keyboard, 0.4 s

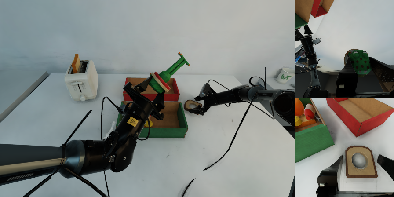R 269 488 482, -61 70 37, 51 -2 86, 99. L 27 235 313, 44 -20 88, -70 -69 19, 52. Camera 512, 1 68 73, 100 -2 0

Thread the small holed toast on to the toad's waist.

R> f8 L> x40
